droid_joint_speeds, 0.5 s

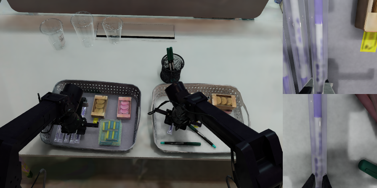R joints 26 115 80 -42 0 43, 373 -113 19, 17 11 -98, -27 -95 -15, 8. L joints -12 106 67 -47 0 -9, 329 237 19, 6 -1 -100, -4 -100 1, 15. Camera 16 5 870, 49 0 -87, 3 -100 1

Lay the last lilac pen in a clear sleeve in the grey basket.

[0.01, -0.10, 0.17, -0.29, 0.00, 0.02, 0.98, 0.00, 0.00, 0.00, 0.00, 0.00, 0.00, 0.83]
